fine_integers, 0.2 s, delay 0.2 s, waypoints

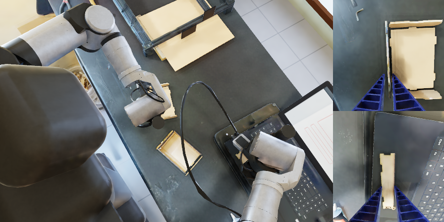R 456 -310 47, 0 1 -100, 100 3 0, 27. L 291 78 22, 13 28 -95, 92 -40 1, 16. Camera 159 -212 1043, 17 24 -96, 81 -59 0
45627,-30992,4662,-21823,-22572,-92,2675,29073,7827,2201,-24701,-16185,-3920,1610

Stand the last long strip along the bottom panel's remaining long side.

45220,-29390,7756,-21871,-22488,-63,2182,29006,7851,5204,-24688,-16227,-3918,1582
